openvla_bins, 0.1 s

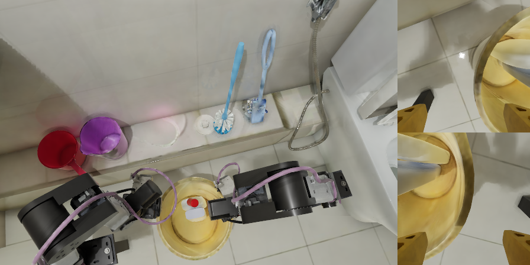R 116 254 959, -7 25 97, 86 -47 19, 66. L -179 238 925, 8 11 99, 99 6 -9, 66. Camera 1078, 0 -31 -95

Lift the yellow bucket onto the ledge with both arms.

132 129 128 128 130 134 179 129 133 130 126 129 128 179
